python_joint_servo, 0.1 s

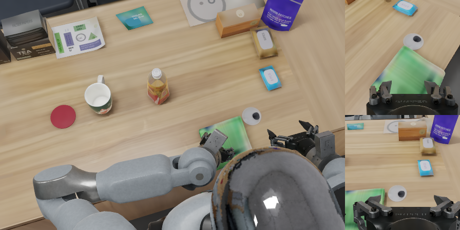R joints -107 -17 -1 142 74 27 46, 296 -285 158, 73 9 -68, 9 -100 -3, 102. L joints 32 -61 55 -121 -85 41 -62, 299 -106 84, 39 -42 -82, -75 -67 -1, 66. Camera -23 119 1288, 34 -7 -94, -19 -98 0
right.servo_j([-1.870, -0.292, -0.017, 2.481, 1.300, 0.474, 0.806])
right.gripper.move(0.102)
left.servo_j([0.561, -1.061, 0.952, -2.111, -1.491, 0.723, -1.083])
left.gripper.move(0.066)

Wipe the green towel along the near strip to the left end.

right.servo_j([-1.866, -0.332, -0.034, 2.477, 1.299, 0.514, 0.781])
left.servo_j([0.509, -1.136, 1.015, -2.061, -1.539, 0.673, -1.127])
left.gripper.move(0.065)
